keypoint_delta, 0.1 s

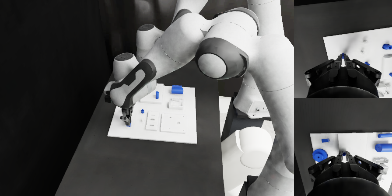R -4 838 1080, 0 100 0, 99 0 -11, 12. L -82 840 847, 0 100 0, 24 0 97, 9. Camera 880, 0 64 77, 100 0 0

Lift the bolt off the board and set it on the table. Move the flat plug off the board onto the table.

R501494500512500499488501501 L501476499497500492501500508
